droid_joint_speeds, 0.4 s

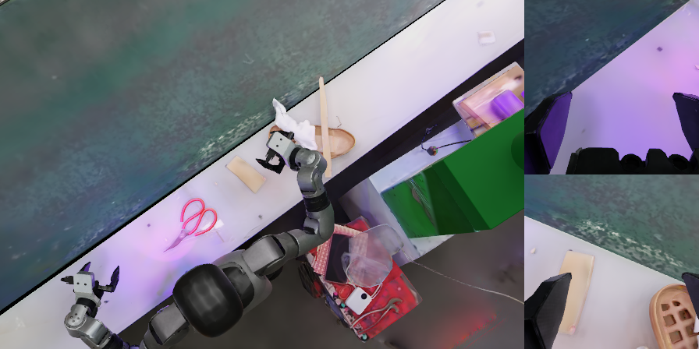R joints 5 -50 -45 -15 15 55 71, 236 -317 121, 70 35 -62, 43 -90 -3, 81. L joints 7 53 37 -21 -23 45 -72, 230 239 100, 55 -59 -59, -70 -71 6, 75. Camera 9 -138 1468, 13 -9 -99, -59 -81 0

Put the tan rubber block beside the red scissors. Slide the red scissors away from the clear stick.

[0.03, 0.21, 0.14, -0.31, -0.02, 0.18, -0.24, 0.00, -0.15, -0.13, -0.50, -0.41, 0.02, 0.13, 0.27, 0.15]
